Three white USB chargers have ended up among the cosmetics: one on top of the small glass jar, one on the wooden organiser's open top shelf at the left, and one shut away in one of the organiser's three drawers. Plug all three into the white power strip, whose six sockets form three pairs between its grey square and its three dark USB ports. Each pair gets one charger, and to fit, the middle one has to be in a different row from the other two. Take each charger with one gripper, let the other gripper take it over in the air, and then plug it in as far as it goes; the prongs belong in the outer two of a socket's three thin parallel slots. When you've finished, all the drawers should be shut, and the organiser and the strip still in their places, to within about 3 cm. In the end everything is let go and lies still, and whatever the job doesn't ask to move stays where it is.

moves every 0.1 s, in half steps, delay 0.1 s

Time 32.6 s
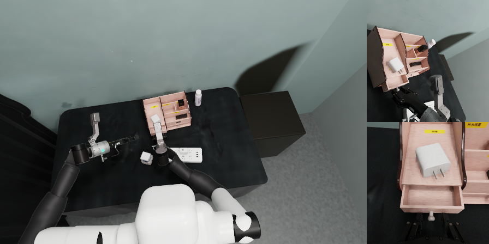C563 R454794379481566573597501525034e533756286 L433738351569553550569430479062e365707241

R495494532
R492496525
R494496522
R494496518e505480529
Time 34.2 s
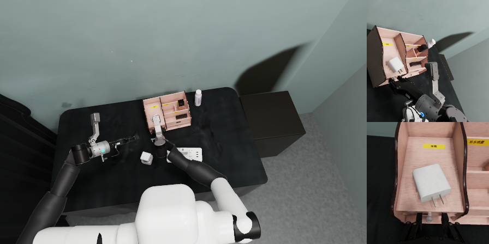C563 R452794389481565574597500525034e532748297 L433738351569553550569430479062e365705241

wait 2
R504476482 L476500496
R507452465500496500500 L452500494
R506448456498494500500 L436504494
R506470458498484498500 L430504494
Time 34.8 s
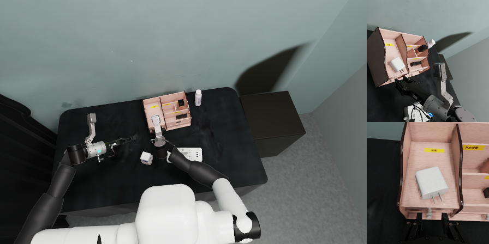C563 R453787385481565574597499526034e535749297 L428738350570552550568430478062e364702239

R502486456498474496500e555498509 L422506491
R505500466499478494500e547492512 L438506494
R503496472501476492500 L438506494
R499494464499472492500 L432502492
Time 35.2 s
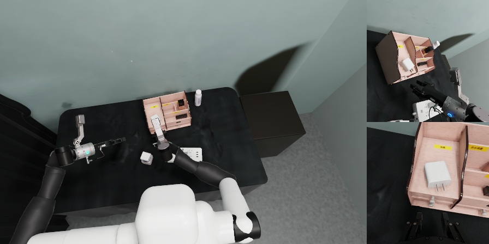C563 R454784378472566569592497540034e544749298 L416738348569552550568430478062e364697236

R503496470499478494500 L438504496
R501494468501476494500 L470506499
R502494458499468492500 L492506499
R504494452499464490500 L496504498
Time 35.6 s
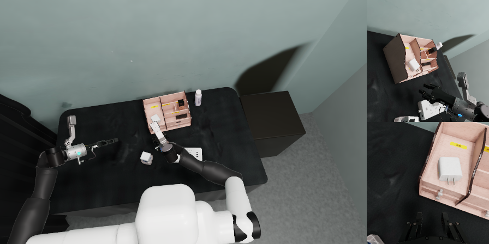C563 R453783371463568563582493556034e551747300 L408738347569552550568430479062e364694235

R504492454499464490500 L496504498
R501494450497464492505 L498504500
R501494450497464492505
R499496446497464494508
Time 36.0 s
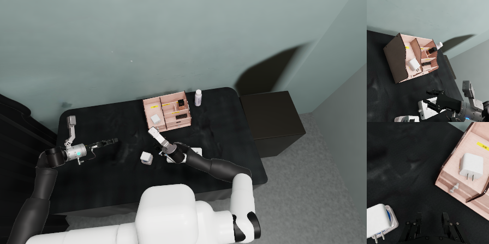C563 R453781361452572550564490576037e560741303 L408738347569552550568430479062e364694234

R497496444494464495506
R493498443492468497511
R490498451492474497508e516460524
R490500457492478497505e510464521
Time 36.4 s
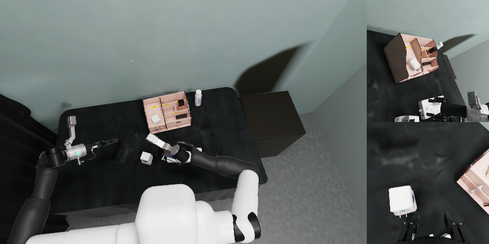C563 R452781349443575534544493589047e566735306 L408738347569552550568430479062e364694234

R493500469496484500513
R494502473496488500512
R496502476494490499508
R496500482496490500500
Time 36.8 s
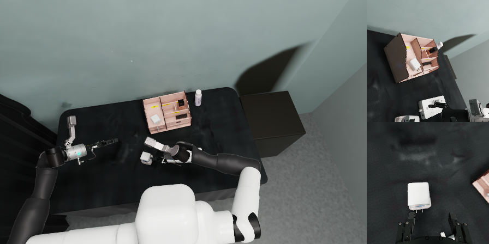C563 R450781343440576524534497594060e567730309 L407738347569553550568430479062e364694235

R497502484498492500500e503482510
R497502486498494500500e503482510
R497502486496494500500
R495502484496492500500
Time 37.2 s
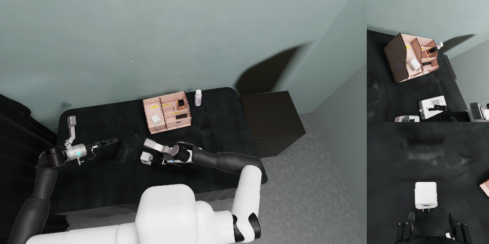C563 R449780340439577519529499596061e568728310 L407738347569553550568430479062e364694235

R499504490
hold
hold
hold
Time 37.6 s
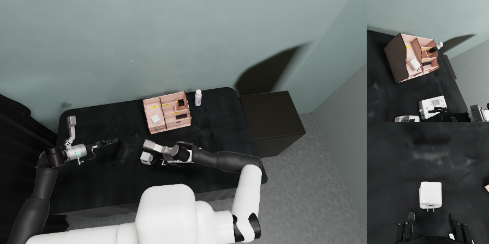C563 R449781338438577517527500596061e567727311 L407738347569553550568430479062e364694235

hold
R486518505
R473530510
R469532507
R476528504
R480524502
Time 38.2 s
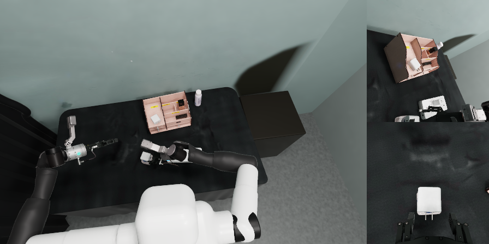C563 R444785340438577517527500596061e563728312 L407738347569553550568430479062e364694235

R484520501
R490512499
R492512497
R490514499
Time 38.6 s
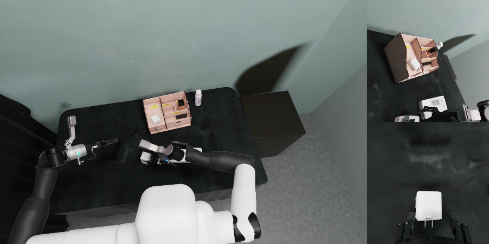C563 R442788341438577517527500596061e560729312 L407738347569553550568430479062e364694235

R488516497
R488514497
R490514497
R494510497498502500460
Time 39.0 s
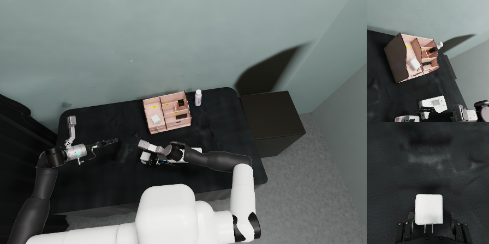C563 R440790342438577517527500596061e558730312 L407738347569553550568430479062e364694235

R498506496498502500460
R498502496498500500460
R498500496500500500460
R498500498500500500460
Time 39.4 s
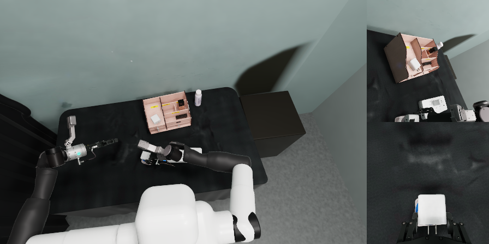C563 R439791342439577517527500596048e558730312 L407738347569553550568430479062e364694235

R498502496500500500460
hold
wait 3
R502470500502500500490
R506440505506502501490
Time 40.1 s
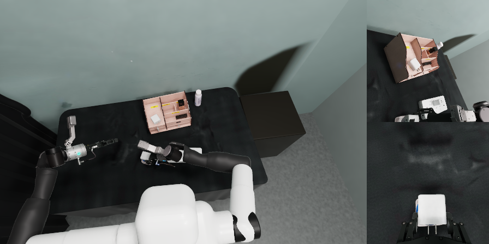C563 R439791341439577517527500596048e558730312 L407738347569553550568430479062e364694235

R503444510506502503490
R512462519520506504490
R526472524532510501490
R526476518532508503490 L528502506
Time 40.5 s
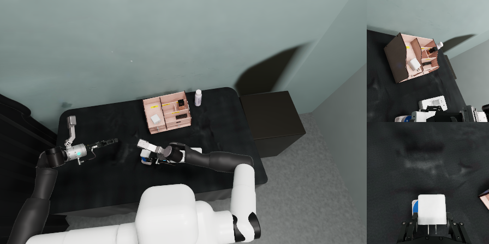C563 R442782343439575527531490595048e560730312 L407738347569553550568430479062e364695235

R523480514528506503490 L557506513
R523486512524506500490 L573500513
R521484512524506502490 L573498513
R521482514526508502490 L575500515
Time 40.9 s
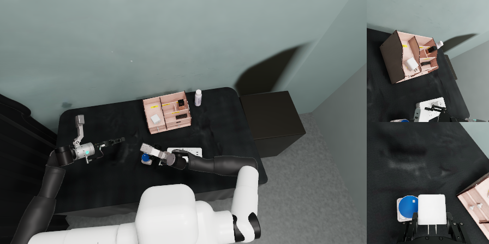C563 R446778347440567545535472589048e565731309 L417740349568554550569430481062e364699237

R521486512522508502490 L573500513
R521486510522506502490 L575500511
R523484514526506500490 L577500513
R521486512524506500490 L573500511
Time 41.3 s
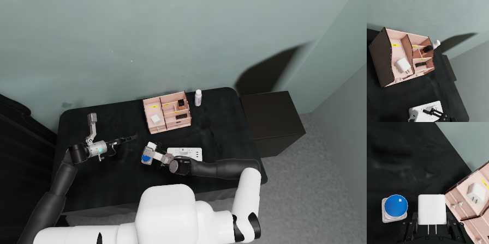C563 R450774350442557559540457581048e568732307 L430742352568554551569431481062e365707242

R521486512522508502490 L573500513
R523484514524508502490 L577500515
R519486512524508502490 L575500511
R519486512524508502490 L573500511
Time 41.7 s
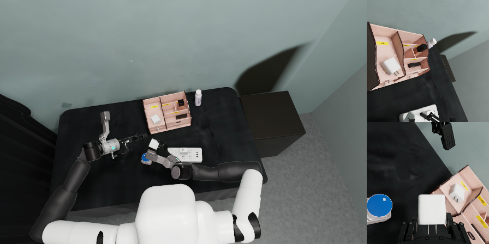C563 R455770353445544571545444570048e570734305 L444743355568553551569431480062e368716249

R521486512524508502490 L575502513
R521488512522508502490 L573500511
R523486514526510502490 L544496504
R526482518532514503490 L518494500
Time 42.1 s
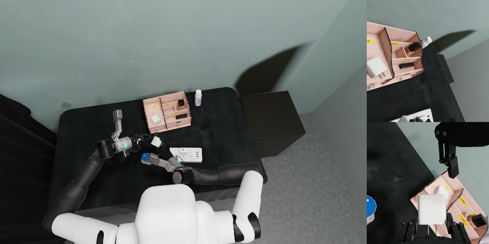C563 R459766356449530581550434556048e571736304 L456744358568553550569430480062e371722256

R524482518534516503490 L504496500
R523484516534516505490 L504496498
R521484516534516507490e484538472 L502496498
R521486514532518507490e481544466 L502496498
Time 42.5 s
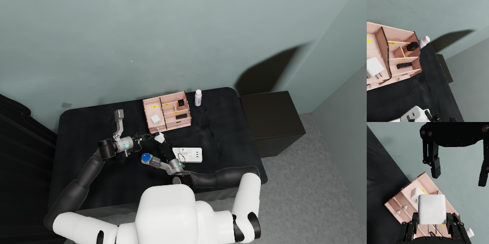C563 R463761359458506591557424531048e568740301 L457744358569553550569430480062e372723257

R523488514529520509490
R519486516529520509490
R509494511518512504490e479534468
R507494509516510505490e479536462
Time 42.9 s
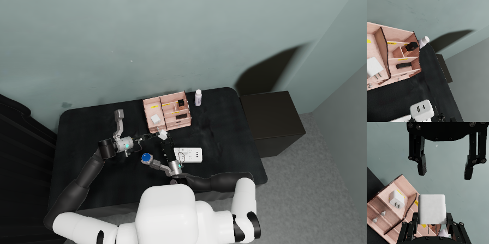C563 R467758362470485594564423508048e563747296 L458743358569553550569430479062e372723257

R517494512517514508490
R513492511520514506490
R509490511518514506490e468526471
R509490509518514506490e467530463
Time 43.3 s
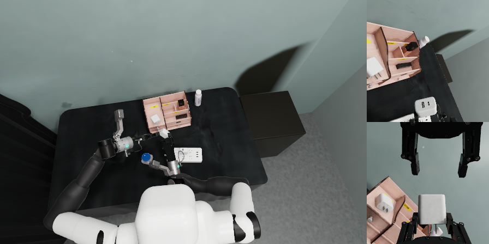C563 R469756363479471593567426492048e558752291 L458743358569553550569430479062e372723257

R513496509515514507490
R511496509514510505490
R505496507506504503490
R504498504e497508486
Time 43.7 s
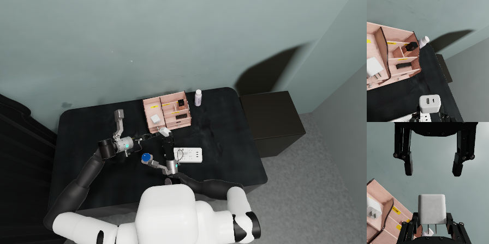C563 R470755364487462591568430480048e553756286 L458743358569553550569430479062e372723257

R502496502e499508486
hold
hold
hold
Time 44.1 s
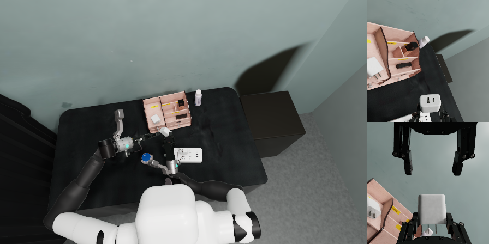C563 R471755365487461591568430480048e553757285 L458743358569553550569430479062e372723257

R500496502
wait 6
L517512514
L532522523
L534524525500498498500
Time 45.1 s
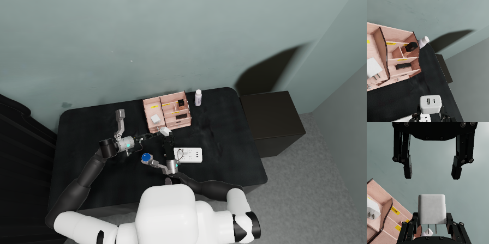C563 R471754365487461591568430480048e553757285 L460745359569553550569430479062e373724259

L526518522
L520516518
L515512513
L511510511
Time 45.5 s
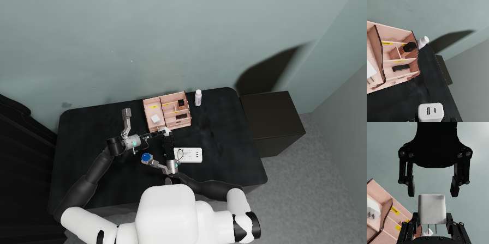C563 R471754365487461591568430480048e553757285 L465748363569552551568430479062e376728263

L509510511
L509510511
L509510511
L507510511
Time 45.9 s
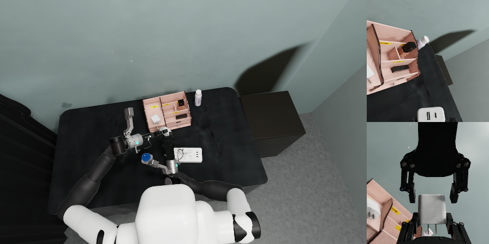C563 R471754365487461591568430480048e553757285 L467750365569552551568430479062e378730265

L505508509
L501504506500498500460
L500502504500498500460
L498502502500500500460
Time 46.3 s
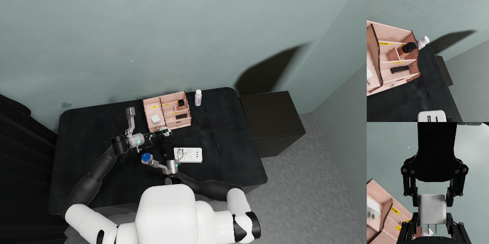C563 R471754365487461591568430480048e553757285 L468750366569552551568430480049e379731266

L500502500500500500460
L500502500500500500460
L500502500500500500460
hold
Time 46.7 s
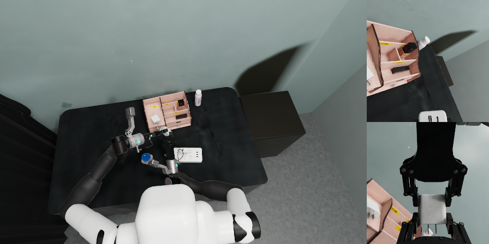C563 R471754365487461591568430480048e553757285 L468751366569552551568430480048e379731266

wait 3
R500500498500500500516
R500500498500500500516
R500500498500500500514
hold
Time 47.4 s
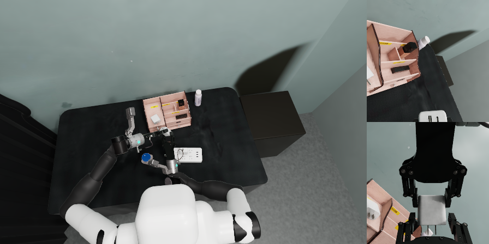C563 R471754365487461591569430480060e553757285 L468751366569552551568430480048e379731266

hold
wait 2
R505514472
R509524447
R508536432
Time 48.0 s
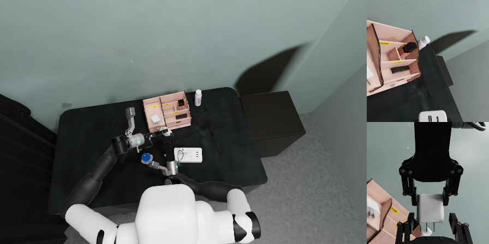C563 R471755361487461591569430479062e553758283 L468751366569552551568430480048e379731266

R506524456e505524442
R517524487484496501500e525518442
R537528507469498505500
R544518528465496505500
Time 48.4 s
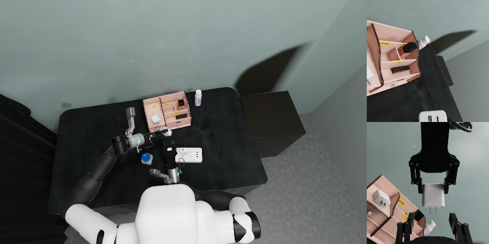C563 R473761354485467593569429486062e557761274 L468751366569552551568430480048e379731266

R538510546463494507500
R541500554465494507500e549488492
R539496556467494505500e545486496
R541504554465496507500
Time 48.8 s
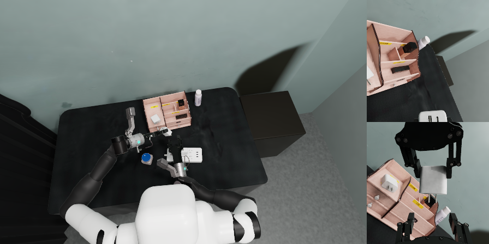C563 R480764363481493598572431509062e567759272 L468751366569552551568430480048e379731266

R539500554465494507500
R537494556467494507500
R537492556467496507500
R531496553467498507500
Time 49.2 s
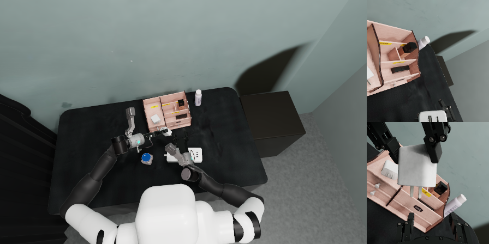C563 R487767372476519595574440531062e574755275 L468751366569552551568430480048e379731266

R530494551467498509500
R528494549467498509500 L506510480501496514490
R530494551467500509500 L512522461501490528490
R526496549467502511500 L523524444503492532490
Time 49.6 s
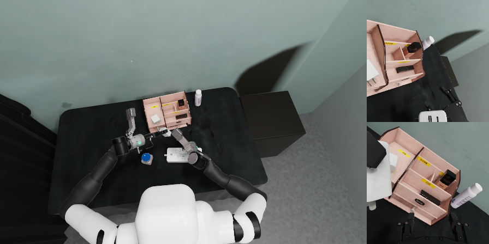C563 R492769381472542586576455547062e576751280 L468753364563557554574435482048e379731266

R524498546467504511500 L523526442503492532490
R516498542467504511500 L523526444503492532490
R514498541467504513500 L525524444503492532490
R514498541467506513500 L527526450503492532490
